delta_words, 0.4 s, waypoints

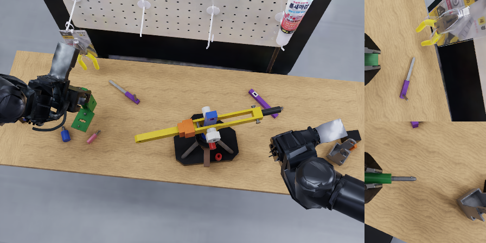R 269 961 276, 12 98 16, 32 11 -94, 15. L -266 893 424, 18 86 47, 93 0 -36, 16. Camera 1164, 0 93 36, 100 0 0

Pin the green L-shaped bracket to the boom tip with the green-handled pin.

R left 100 up 28 near 37 tipaway 7 ccw 23 tipleft 9 close 15 L right 34 up 29 near 53 tipaway 1 cw 26 close 16
